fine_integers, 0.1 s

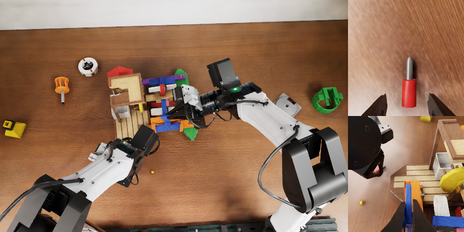R 323 24 162, -10 87 -48, 99 11 -1, 6. L 209 179 24, 13 26 -96, 90 -44 0, 39. Camera 19 32 914, 37 -2 -93, -4 -100 0
32318,2388,16162,-14694,-16243,-8662,566,20861,17914,2440,-25150,-15688,-3789,3870

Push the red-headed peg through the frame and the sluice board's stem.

32319,2390,16170,-14694,-16240,-8668,338,20702,17588,2380,-25389,-15555,-3556,3863
